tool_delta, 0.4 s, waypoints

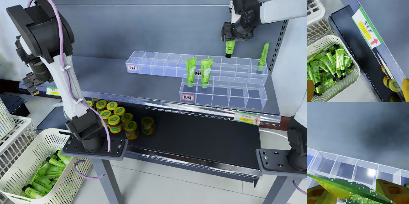R 287 372 836, 3 59 81, 100 -1 -3, 37. L -480 487 741, -29 86 43, 73 -10 68, 93. Camera 1016, -5 64 77, 100 8 0

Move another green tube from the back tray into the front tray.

R453467443519502487463 L423392566526482461500
